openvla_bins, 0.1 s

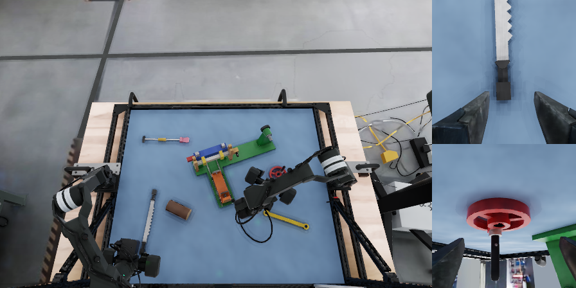R 227 133 1017, 37 -27 89, -86 -47 22, 79. L -268 384 898, 9 2 100, 99 12 -9, 36. Camera 1031, -1 -42 -91

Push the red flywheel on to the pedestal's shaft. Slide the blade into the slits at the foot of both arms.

129 128 128 128 128 128 255 128 129 128 127 128 128 115
